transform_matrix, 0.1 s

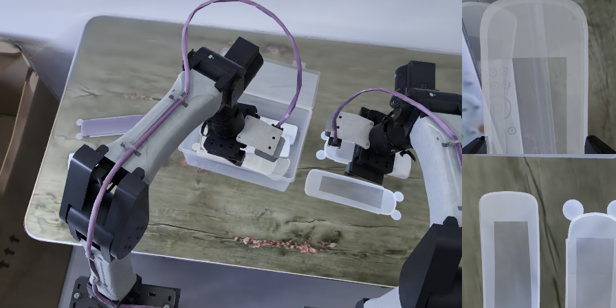R 325 -181 151, 8 30 -95, 99 -14 4, 78. L 298 35 159, -12 -27 -95, -97 25 5, 43. Camera -13 15 949, 36 5 -93, 13 -99 0
right matrix: 0.124 0.989 0.083 0.325 0.942 -0.143 0.302 -0.181 0.311 0.040 -0.950 0.151; gripper: 0.078
left matrix: -0.228 -0.966 -0.123 0.298 -0.928 0.254 -0.272 0.035 0.294 0.052 -0.954 0.159; gripper: 0.043

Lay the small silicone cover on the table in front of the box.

right matrix: 0.154 0.987 0.054 0.326 0.918 -0.163 0.360 -0.122 0.364 -0.006 -0.931 0.185
left matrix: -0.178 -0.982 -0.066 0.254 -0.936 0.190 -0.298 0.049 0.305 0.008 -0.952 0.156; gripper: 0.029
